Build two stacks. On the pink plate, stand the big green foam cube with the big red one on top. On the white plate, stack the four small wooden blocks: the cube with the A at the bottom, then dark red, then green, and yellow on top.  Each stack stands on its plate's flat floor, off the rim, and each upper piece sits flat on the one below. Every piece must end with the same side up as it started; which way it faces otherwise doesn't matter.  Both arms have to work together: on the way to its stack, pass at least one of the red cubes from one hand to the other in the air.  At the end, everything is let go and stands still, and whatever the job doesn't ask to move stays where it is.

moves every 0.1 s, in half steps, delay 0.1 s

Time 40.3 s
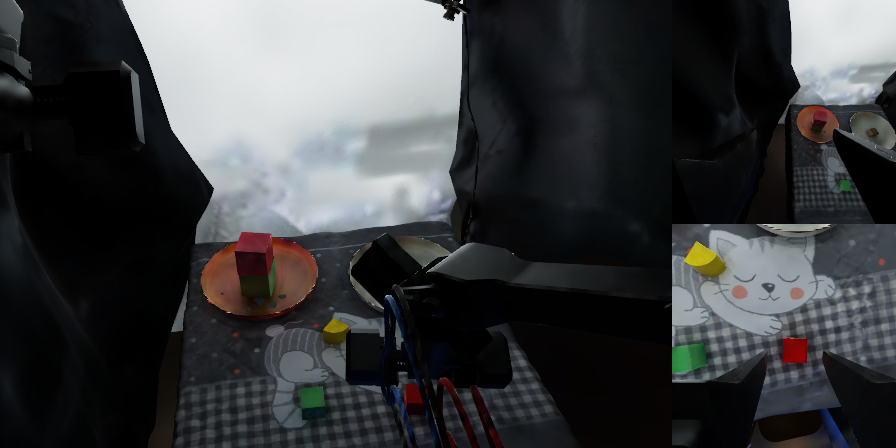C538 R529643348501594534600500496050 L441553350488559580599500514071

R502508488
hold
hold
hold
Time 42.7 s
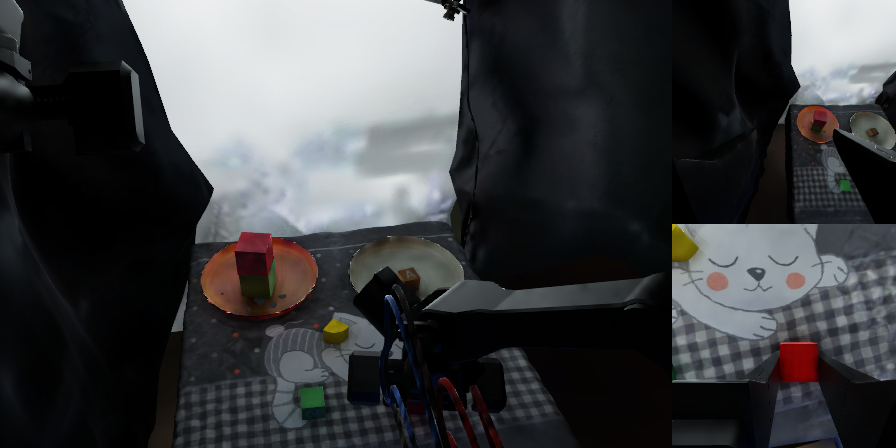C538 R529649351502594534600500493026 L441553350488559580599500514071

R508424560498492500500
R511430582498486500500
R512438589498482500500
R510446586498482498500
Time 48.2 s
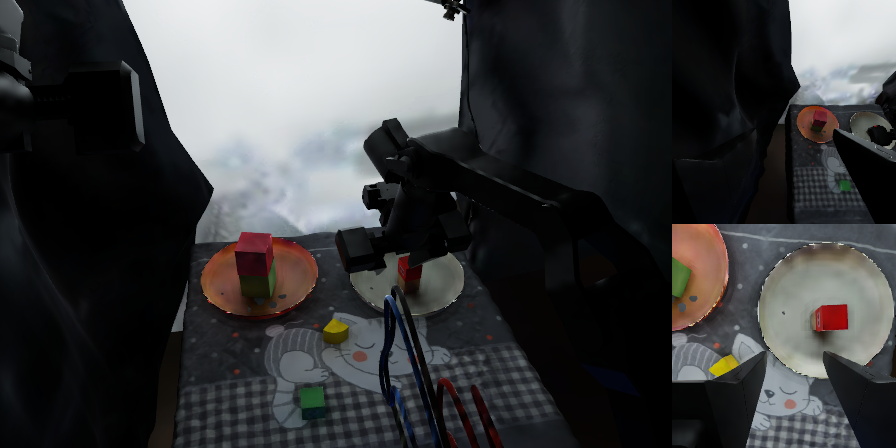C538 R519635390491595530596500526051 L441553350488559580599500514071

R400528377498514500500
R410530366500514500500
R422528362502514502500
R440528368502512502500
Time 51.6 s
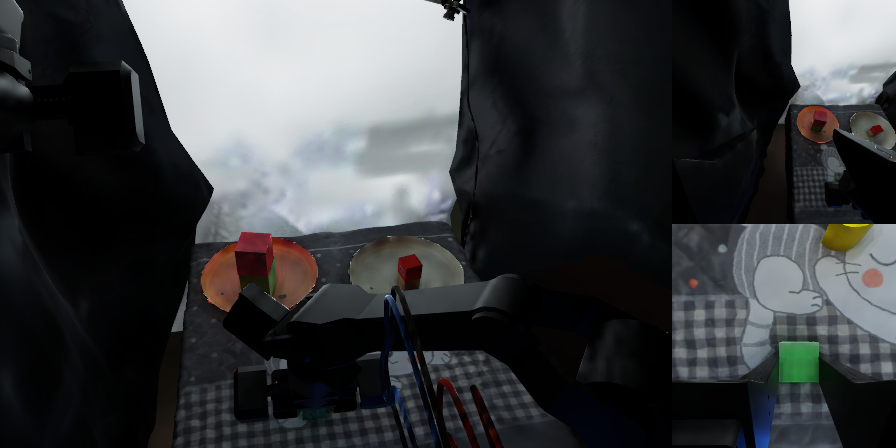C538 R494653350495594534599501512027 L441553350488559580599500514071

R517426521
R531432539498498500500
R524460530
R507484509
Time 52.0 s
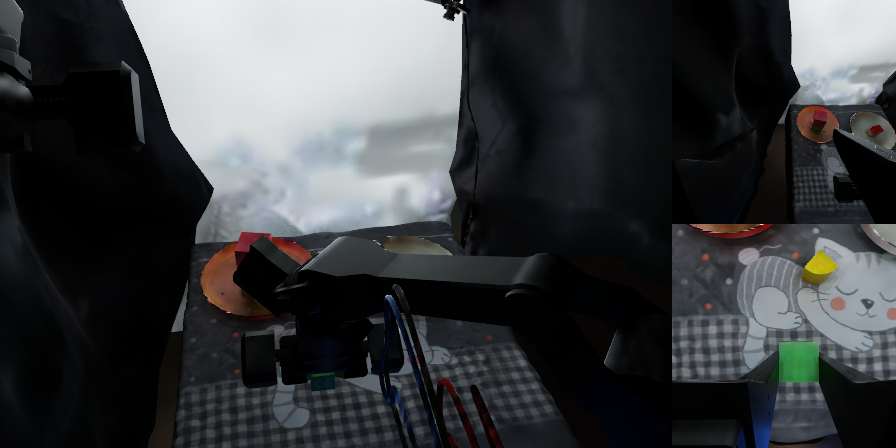C538 R498640355495594533599500513027 L441553350488559580599500514071

hold
hold
hold
hold
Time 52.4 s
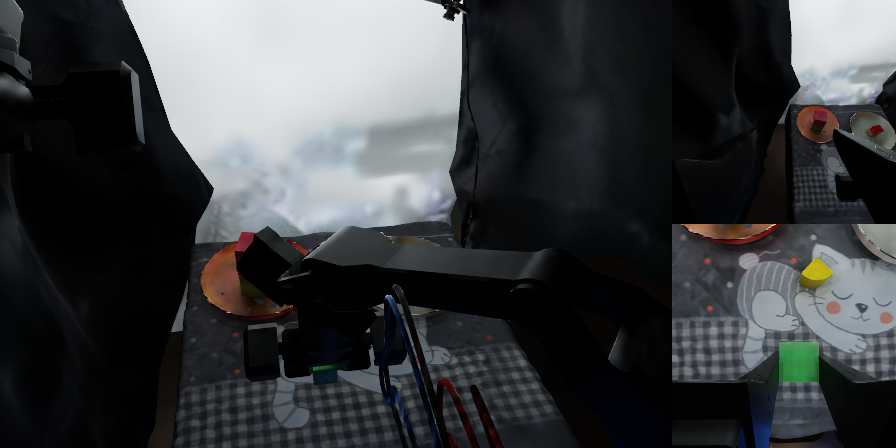C538 R498640355495594533599500514027 L441553350488559580599500514071

hold
R503498508
R514496532500496500500
R528492562500492498500
R544488587500488498500
R560484603500486498500
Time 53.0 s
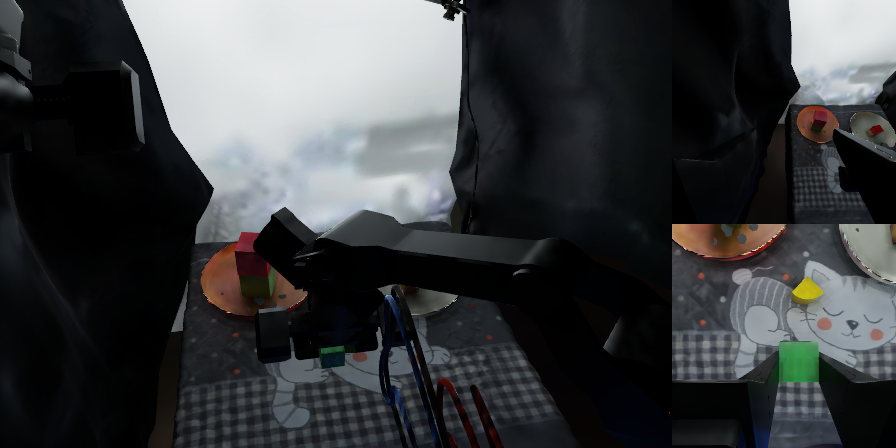C538 R502639365494594533598500517027 L441553350488559580599500514071

R577484614500486498500
R591482616502486498500
R598482611502484498500
R599482599504484499500
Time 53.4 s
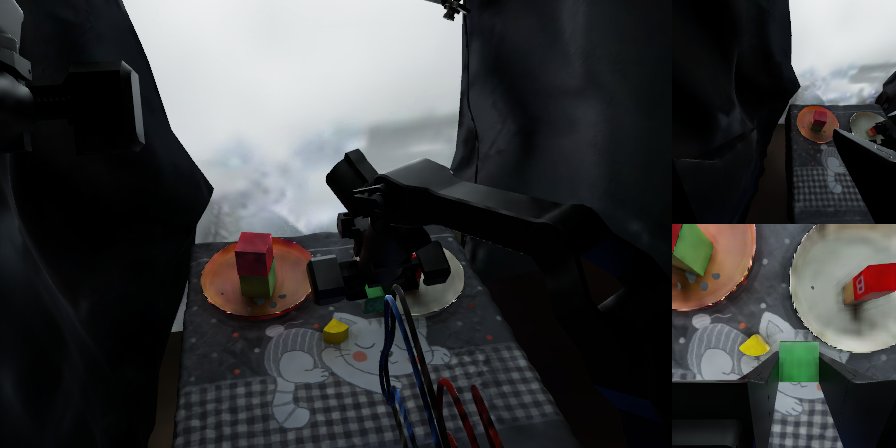C538 R517636385491594532597500525027 L441553350488559580599500514071

R594484582506488499500
R575490557504490499500
R546494533502494500500
R516498512
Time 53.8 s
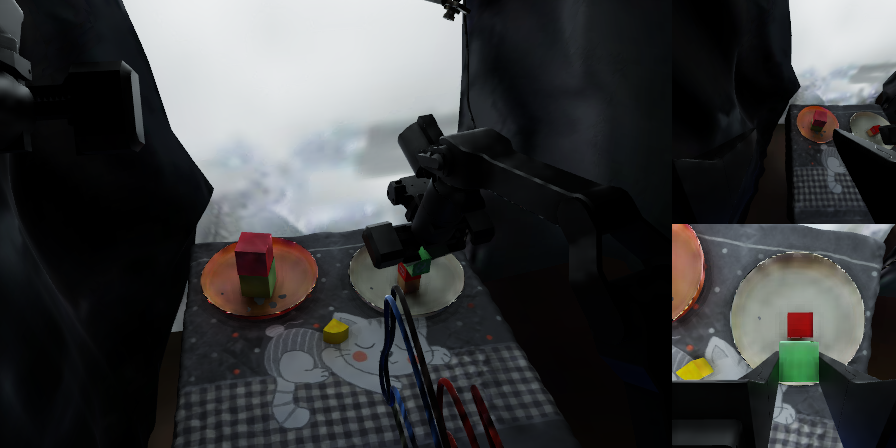C538 R535634401489594533594500533027 L441553350488559580599500514071

hold
hold
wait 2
R495502507
R492504515
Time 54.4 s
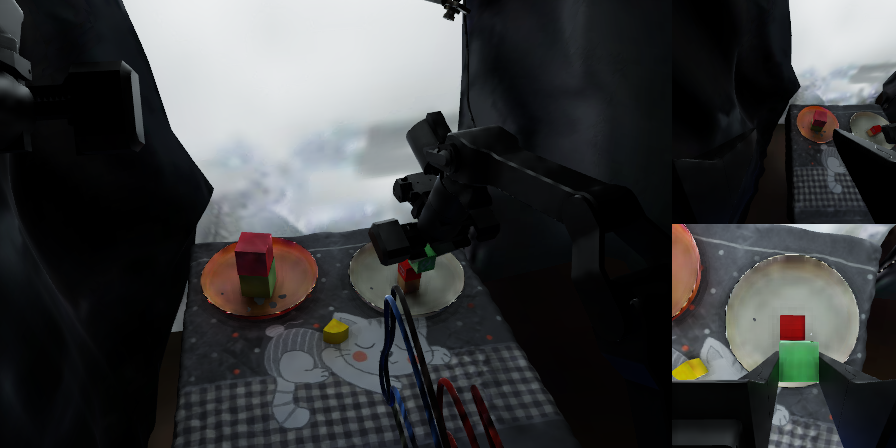C538 R535634401488594533594500534027 L441553350488559580599500514071

R491504523
R493506523
R493506521
R491508519
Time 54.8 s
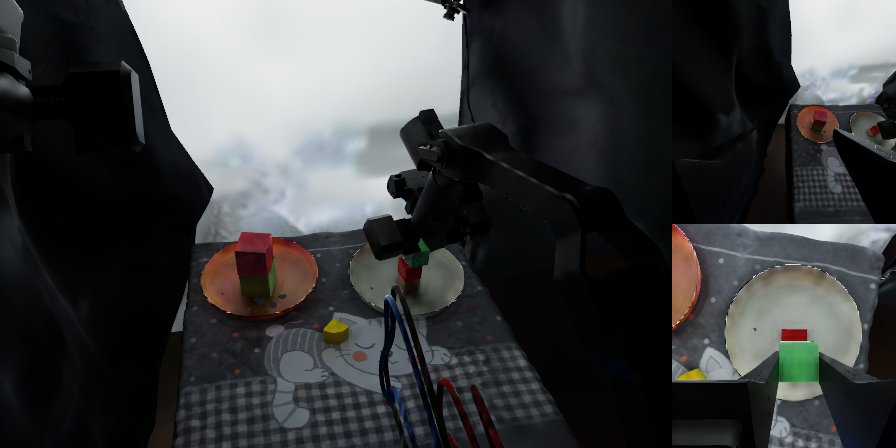C538 R533635405488594533594500534027 L441553350488559580599500514071

R494508515
R497512510
R499514504
R500516500
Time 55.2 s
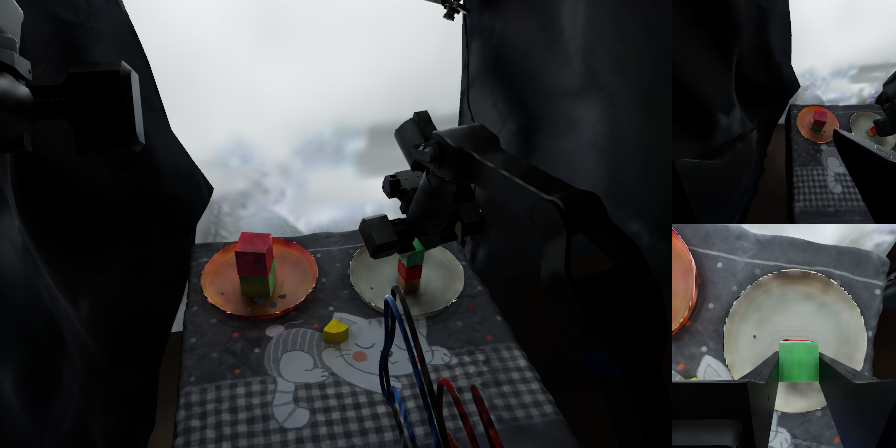C538 R532637408488594533594500534027 L441553350488559580599500514071

R500508500498502500526
R500504498498500500526
R502502500500500500516
hold
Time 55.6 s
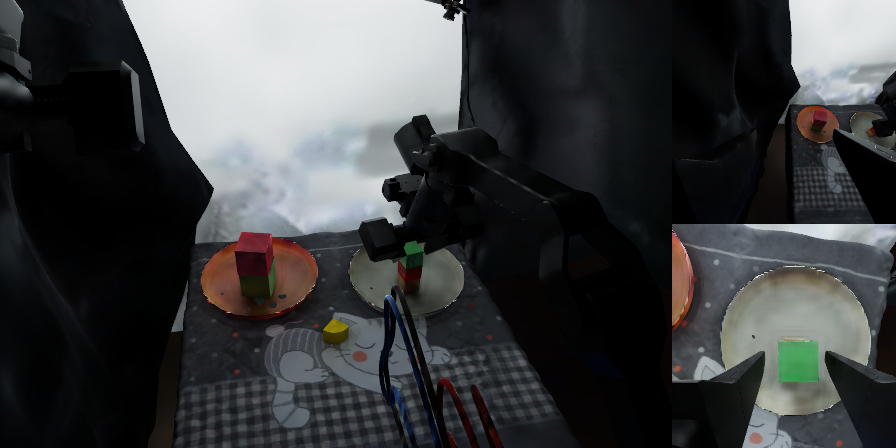C538 R532639408488594532594500533053 L441553350488559580599500514071

R506470489
R509442479
R489430466502490500500
R466434457502480500500
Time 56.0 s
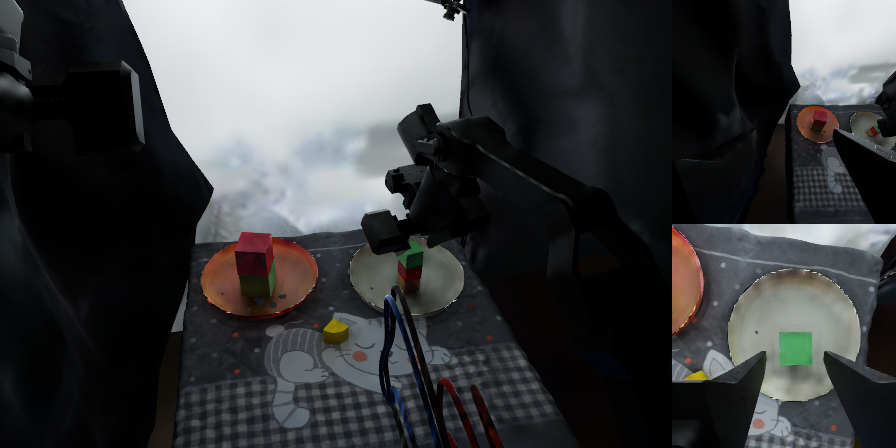C538 R533629405488594533594500535052 L441553350488559580599500514071

R472466470500484500500
R490488488500494500500
R504500501
hold
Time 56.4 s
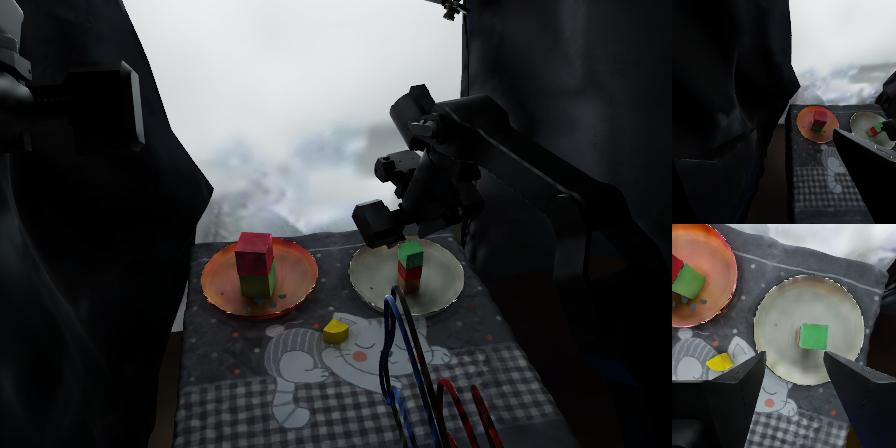C538 R529624401485594532591501542052 L441553350488559580599500514071

hold
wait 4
R492506497500496500500
R469520488502484500500
R441536472504472501500
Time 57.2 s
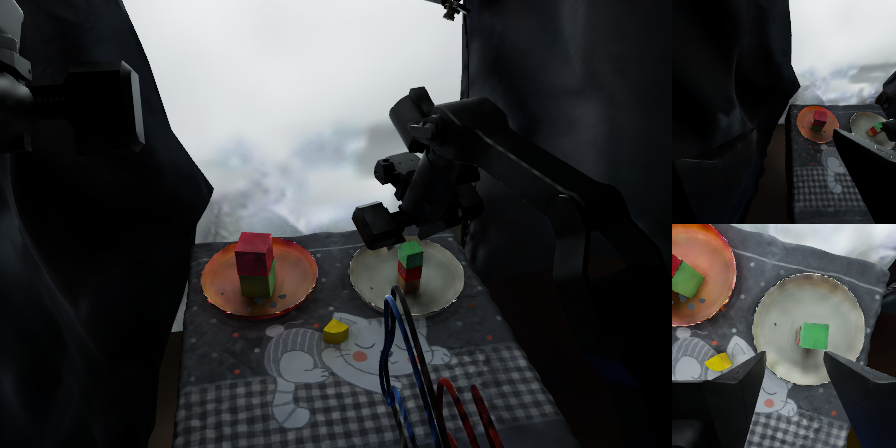C538 R527627400484594531589500545052 L441553350488559580599500514071

R420548452504460503500
R414556437504454503500
R417558428506452503500
R429554427506456503500
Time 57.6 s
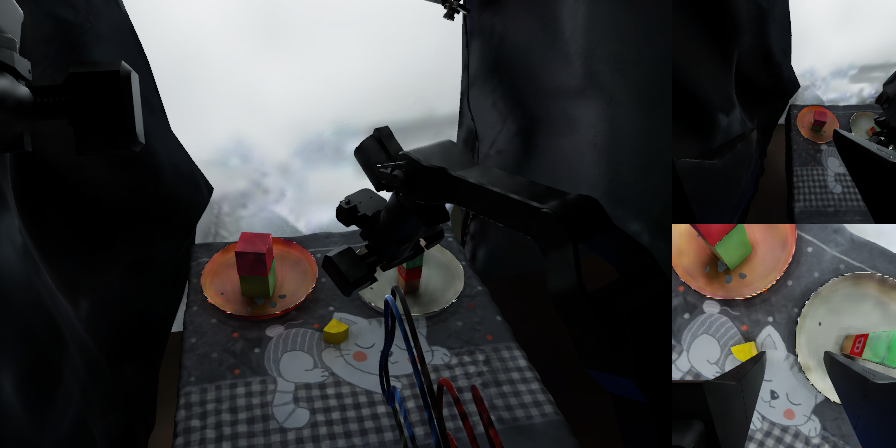C538 R511638388473592527572500570052 L441553350488559580599500514071

R446544436506464503500
R469526459504478503500
R490510482502492502500
hold
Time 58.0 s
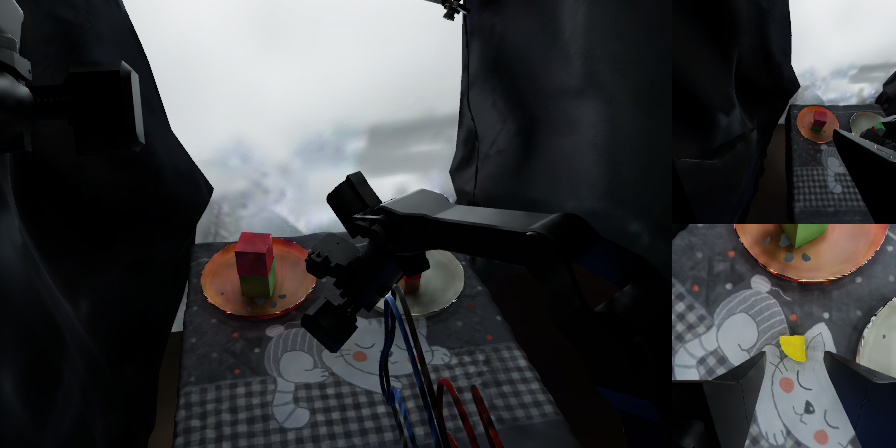C538 R503644378467591524558500581052 L441553350488559580599500514071

hold
hold
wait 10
R494508503500498498500
R489518507
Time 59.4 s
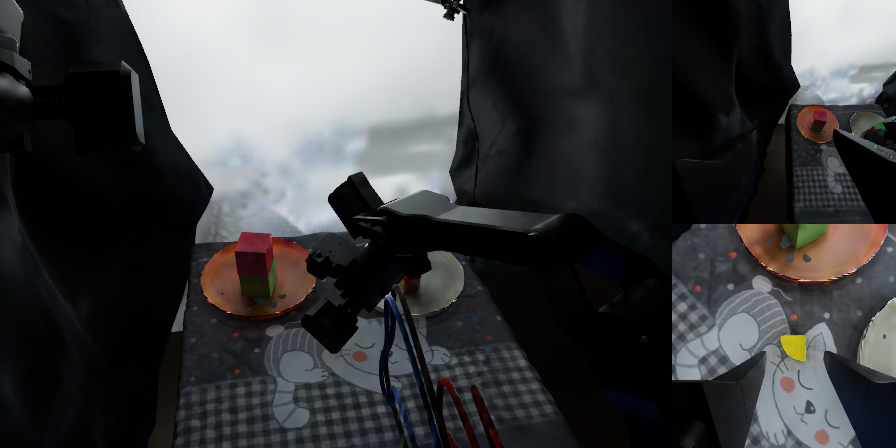C538 R503644379467591524558500581052 L441553350488559580599500514071

R489522507500496498500
R491524505
R491524507
R489524507
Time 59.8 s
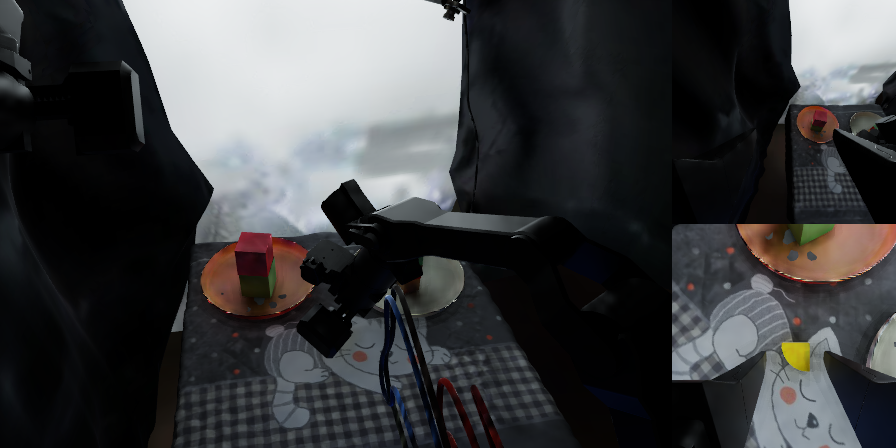C538 R501648380467591524557499582052 L441553350488559580599500514071

R491524507
R491522507
R493520505500500500491
R493518505500500500491
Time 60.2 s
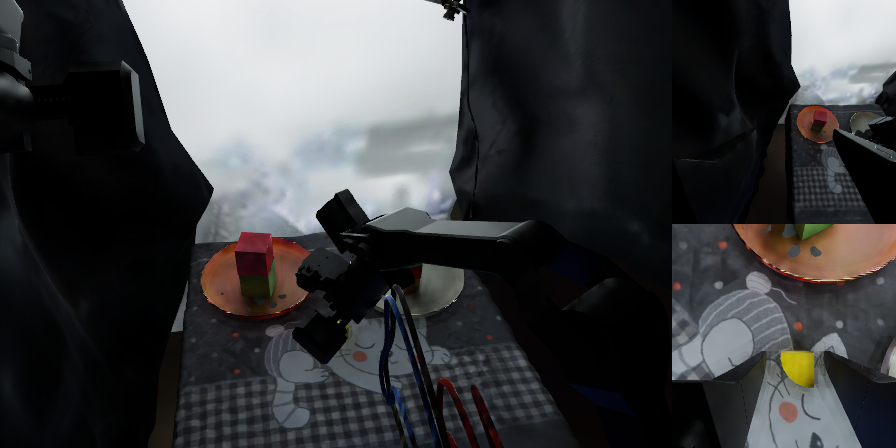C538 R499653381467591524557499582044 L441553350488559580599500514071

R496510501500500500475
R500504500498500500477
R502502500498500500488
R500500500500500500495
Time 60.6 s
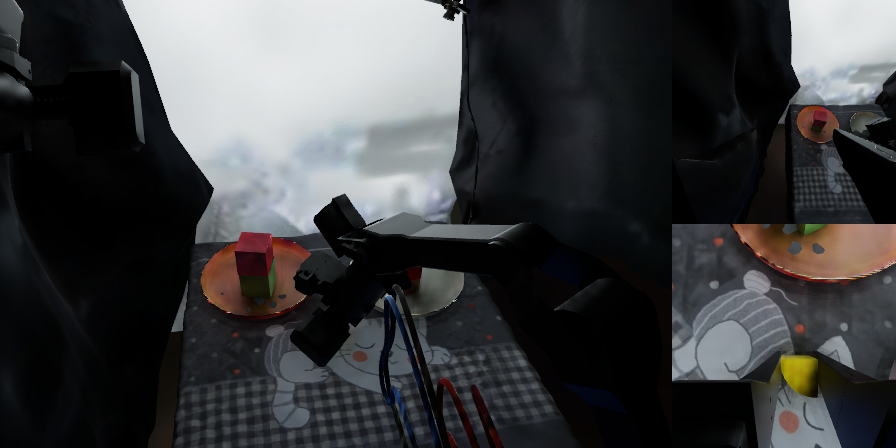C538 R499654381467591523557500582025 L441553350488559580599500514071

R500502500500500500495
R500502498500500500495
R502470498500500500505
R501438496
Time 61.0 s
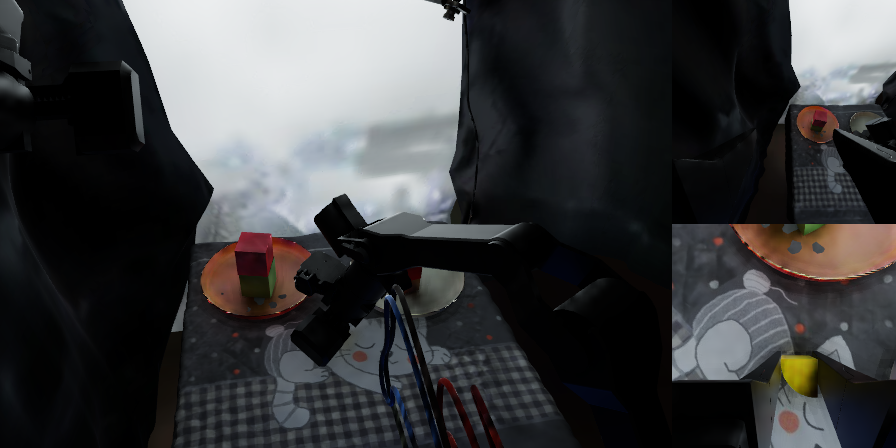C538 R499653381467592523557500582025 L441553350488559580599500514071

R517414510500508500500
R535410521500518500500
R554426532500526500500
R563442539500532500500
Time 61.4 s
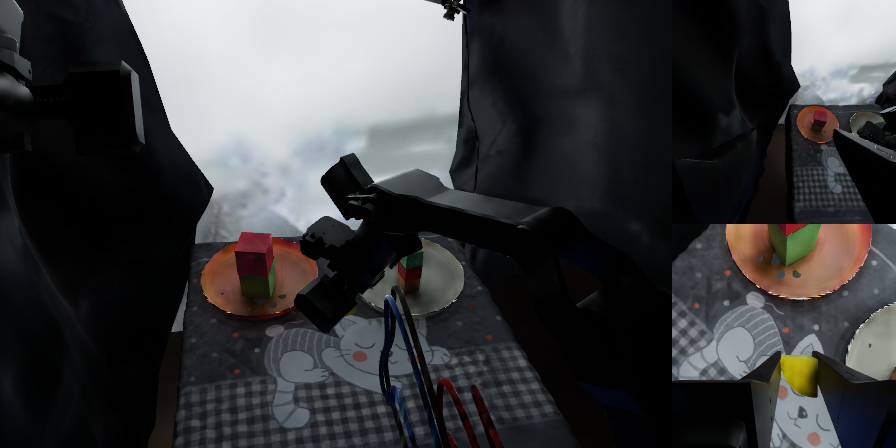C538 R504636385469592526565500576025 L441553350488559580599500514071

R539470524500520500500
R513490508500506500500
hold
hold
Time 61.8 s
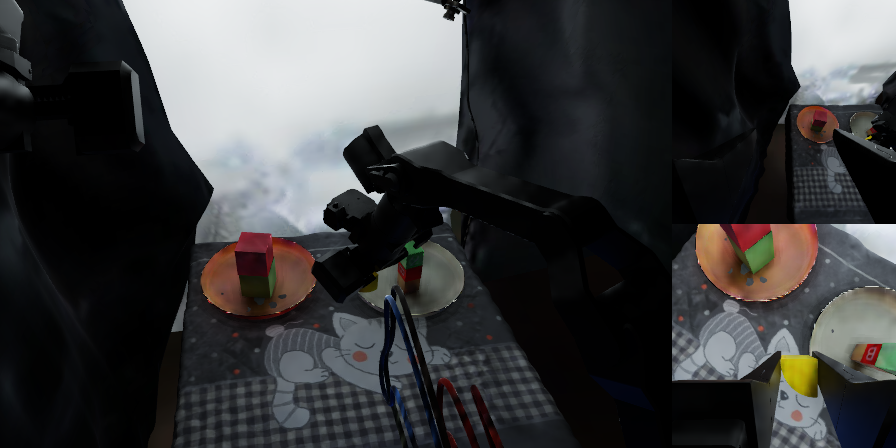C538 R510632388472592529571500570025 L441553350488559580599500514071

hold
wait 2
R529492522500516500500
R593476568500552502500
R648460596501578504500
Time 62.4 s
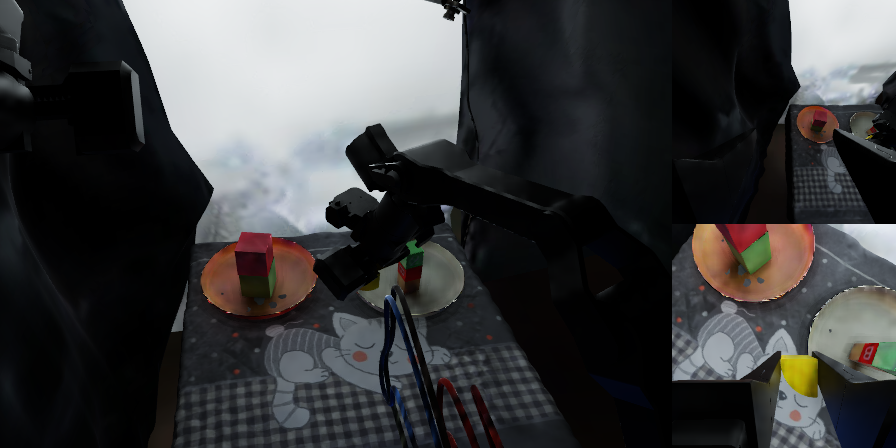C538 R516631393476592532580500561025 L441553350488559580599500514071

R636462578504568503500
R566482534502532500500
R511498506500506500500
R496500499
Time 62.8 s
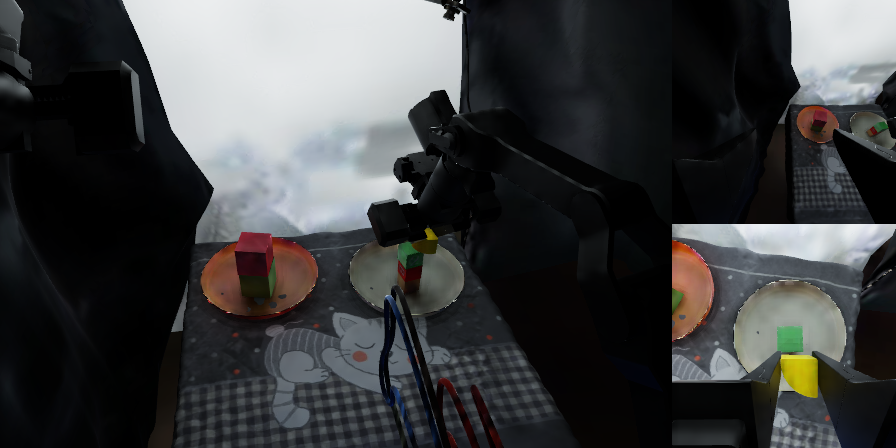C538 R534626403487591539594499533025 L441553350488559580599500514071

hold
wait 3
R495500509
R494504517
R491504521502498500500
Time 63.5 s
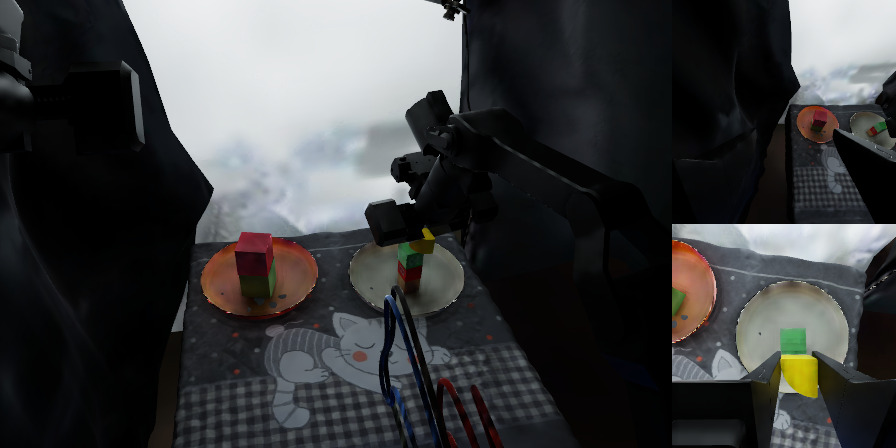C538 R533626405486591539594500533025 L441553350488559580599500514071

R491506521
R491506523
R491506523
R494510515500498500500
